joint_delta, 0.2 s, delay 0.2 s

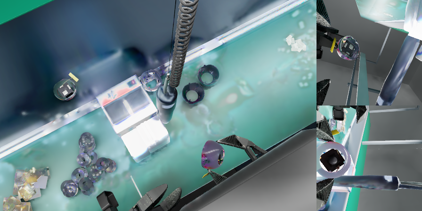R joints 51 -17 10 -91 -2 -56 25, 149 -88 204, 73 68 -4, 68 -73 1, 70. L joints 25 27 -15 -88 79 62 -57, 127 11 198, 25 -94 24, 29 30 91, 94. Camera 168 50 948, 20 -11 -97, -48 -88 0

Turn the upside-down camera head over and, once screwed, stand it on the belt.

R479503533540506451470477 L506478509496483506505501
